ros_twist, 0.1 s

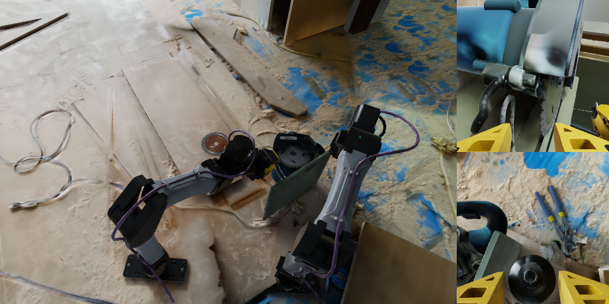R 326 -355 270, 47 -28 -84, -50 -87 1, 35. L 321 -146 196, 43 -80 -41, 28 -32 91, 27. Camera -166 -29 956, 56 4 -83, 8 -100 1

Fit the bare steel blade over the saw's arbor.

right_twist: {linear: {x: 0.000, y: 0.000, z: 0.000}, angular: {x: 0.00, y: 0.00, z: 0.00}}
right_gripper: {position: 0.030}
left_twist: {linear: {x: -0.001, y: -0.003, z: -0.009}, angular: {x: 0.00, y: 0.00, z: 0.00}}
left_gripper: {position: 0.028}
